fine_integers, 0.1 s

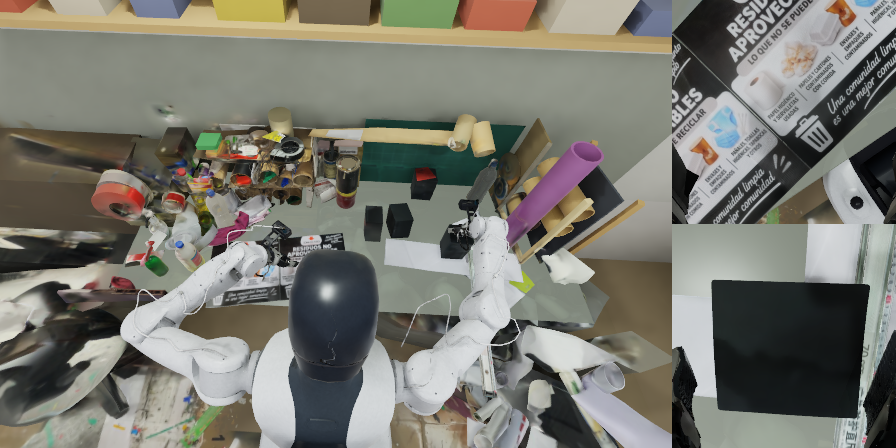R 620 -528 161, 50 1 -86, 0 -100 -1, 107. L 439 191 219, 50 -35 -79, -57 -82 0, 119. Camera -101 -22 1281, 54 2 -84, 5 -100 1
61997,-52818,16053,-30256,25,-8144,10666,43898,19055,21890,26732,-8452,9129,11929

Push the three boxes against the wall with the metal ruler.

59106,-53502,16939,-30224,5,-8555,8074,43897,19061,21860,26734,-8453,9129,12020
